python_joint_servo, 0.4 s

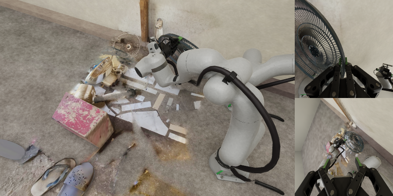R joints 0 -63 -6 -95 0 75 46, 131 -284 783, 69 4 -73, -54 -65 -54, 91. L joints -25 18 0 -111 -91 89 39, 428 -260 389, -42 -91 3, 4 1 100, 15. Camera 273 738 1233, 19 -53 -83, -94 -34 0
right.servo_j([-0.001, -1.104, -0.102, -1.652, 0.004, 1.304, 0.799])
right.gripper.move(0.091)
left.servo_j([-0.439, 0.309, 0.003, -1.934, -1.596, 1.558, 0.677])
left.gripper.move(0.015)

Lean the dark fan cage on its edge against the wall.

left.servo_j([-0.441, 0.263, -0.002, -2.012, -1.632, 1.608, 0.738])
left.gripper.move(0.000)
